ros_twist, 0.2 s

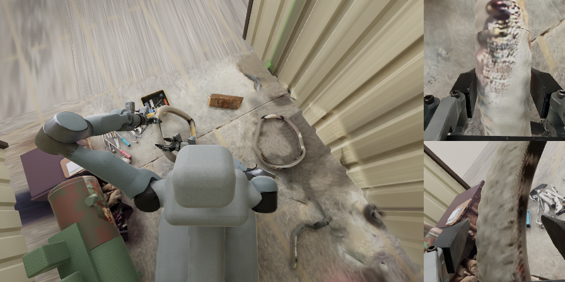R 325 301 339, 31 92 -24, 69 -39 -61, 76. L 441 317 369, 33 -36 -87, -4 -93 37, 45. Camera -47 -21 1514, 31 1 -95, 2 -100 0

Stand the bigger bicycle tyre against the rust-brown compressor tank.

right_twist: {linear: {x: 0.002, y: 0.001, z: -0.001}, angular: {x: 0.00, y: 0.00, z: 0.00}}
right_gripper: {position: 0.076}
left_twist: {linear: {x: 0.000, y: 0.000, z: 0.000}, angular: {x: 0.00, y: 0.00, z: 0.00}}
left_gripper: {position: 0.000}
